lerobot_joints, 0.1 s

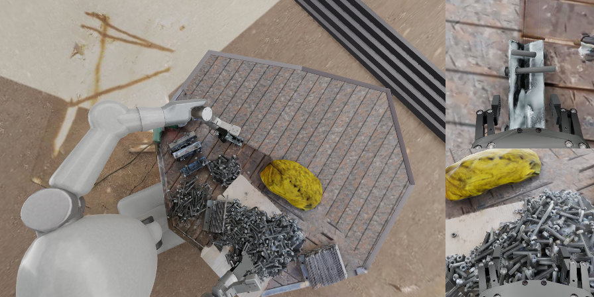R joints -7 20 -1 -126 27 61 -9, 465 -224 184, 82 13 -56, 15 -99 -1, 69. L joints -73 43 108 -50 -64 13 -38, 575 308 33, 38 -42 -82, -74 -68 0, 61. Camera 474 155 970, 4 11 -99, 93 -38 0
{"right_j1.pos": -7.3, "right_j2.pos": 19.8, "right_j3.pos": -1.1, "right_j4.pos": -126.2, "right_j5.pos": 27.3, "right_j6.pos": 60.5, "right_j7.pos": -9.5, "right_grip.pos": 100, "left_j1.pos": -73.1, "left_j2.pos": 43.4, "left_j3.pos": 108.2, "left_j4.pos": -49.6, "left_j5.pos": -64.3, "left_j6.pos": 13.5, "left_j7.pos": -38.2, "left_grip.pos": 88}

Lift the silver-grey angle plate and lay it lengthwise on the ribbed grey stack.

{"right_j1.pos": -7.3, "right_j2.pos": 19.8, "right_j3.pos": -1.1, "right_j4.pos": -126.2, "right_j5.pos": 27.3, "right_j6.pos": 60.5, "right_j7.pos": -9.5, "right_grip.pos": 100, "left_j1.pos": -72.3, "left_j2.pos": 42.2, "left_j3.pos": 108.1, "left_j4.pos": -47.9, "left_j5.pos": -64.5, "left_j6.pos": 12.9, "left_j7.pos": -38.5, "left_grip.pos": 89}
